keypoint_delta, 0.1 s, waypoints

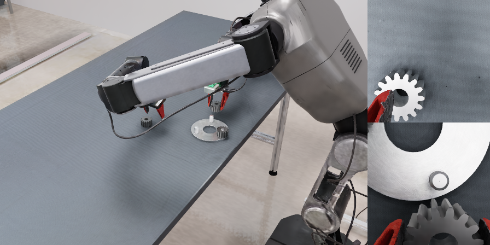R 124 814 1286, -18 94 -29, -84 0 54, 42. L -105 810 1230, 19 94 27, 83 -1 -56, 62. Camera 874, 0 57 82, 100 0 0

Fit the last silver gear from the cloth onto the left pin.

R498501497487501509512500494 L480496512503499497497498505
